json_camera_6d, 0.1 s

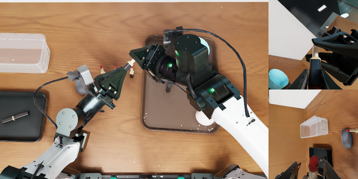R 5 -90 663, -75 -34 57, 45 36 81, 30. L -34 -47 669, 69 -72 -5, 38 42 -82, 14. Camera 908, 0 -34 -94
{"right": {"position": [0.005, -0.090, 0.663], "rotation": [0.484, -0.867, 0.120, 0.450, 0.365, 0.815], "gripper": 0.030}, "left": {"position": [-0.034, -0.047, 0.669], "rotation": [-0.614, -0.551, -0.565, 0.379, 0.422, -0.823], "gripper": 0.014}}

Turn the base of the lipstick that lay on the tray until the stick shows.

{"right": {"position": [0.005, -0.090, 0.663], "rotation": [0.484, -0.867, 0.121, 0.451, 0.366, 0.814], "gripper": 0.030}, "left": {"position": [-0.035, -0.049, 0.671], "rotation": [-0.718, -0.696, 0.019, -0.049, 0.024, -0.998], "gripper": 0.000}}
